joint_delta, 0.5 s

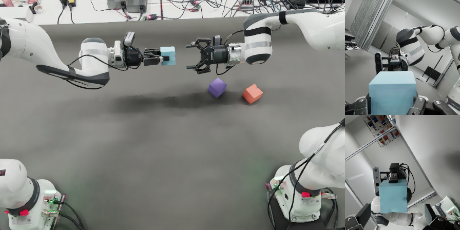R joints -39 48 62 -122 78 134 -27, 502 -110 242, -2 100 -3, -52 -3 -85, 85. L joints 6 42 -43 -109 -100 128 122, 505 -29 255, 0 -100 0, -86 0 50, 55. Camera -161 -17 1033, 45 -2 -89, -6 -100 0

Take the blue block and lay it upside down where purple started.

R511514510513520505480500 L500500500500500500500459
